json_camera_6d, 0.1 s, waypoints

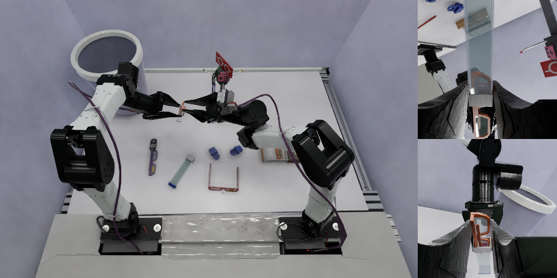R -67 -101 693, -94 -19 -29, 15 -98 13, 23. L -106 -95 777, 73 21 65, 15 -98 14, 30. Camera 851, 0 -49 -87
{"right": {"position": [-0.067, -0.101, 0.693], "rotation": [0.310, -0.077, -0.948, 0.154, -0.979, 0.130], "gripper": 0.023}, "left": {"position": [-0.106, -0.095, 0.777], "rotation": [-0.662, 0.011, 0.749, 0.147, -0.979, 0.144], "gripper": 0.030}}

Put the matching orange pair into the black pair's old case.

{"right": {"position": [-0.068, -0.099, 0.707], "rotation": [0.295, -0.090, -0.951, 0.149, -0.979, 0.139], "gripper": 0.000}, "left": {"position": [-0.105, -0.094, 0.775], "rotation": [-0.660, 0.009, 0.751, 0.152, -0.978, 0.146], "gripper": 0.000}}
